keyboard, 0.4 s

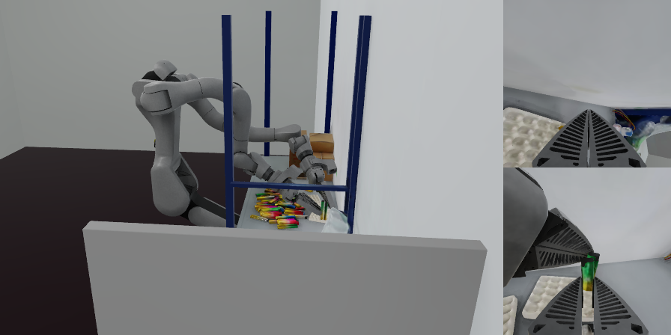R 273 783 1628, 80 50 -35, -35 -9 -93, 18. L 321 751 1614, 32 53 -79, -4 -82 -57, 0. Camera 824, 0 34 94, 100 0 0

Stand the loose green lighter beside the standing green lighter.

R> r1 s4 i3 l1 x15
